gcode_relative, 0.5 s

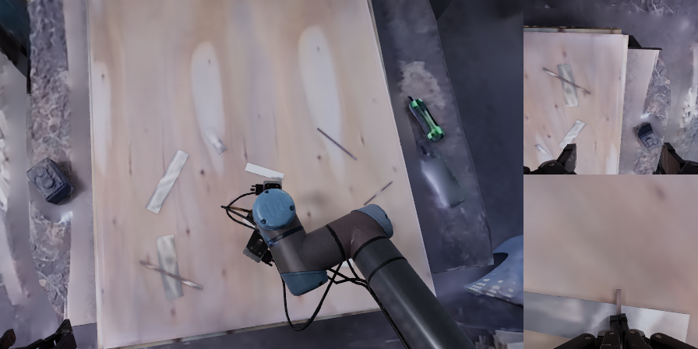R 524 -23 107, 0 0 -100, 64 77 0, 3. L 377 390 415, 47 -1 -88, -2 100 -2, 88. Camera 392 17 1141, 26 -4 -96, -14 -99 0

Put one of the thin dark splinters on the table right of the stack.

T1 G91 G1 X-0.3 Y-5.2 Z25.3 A0.0 B0.0 C0.0 S2.9
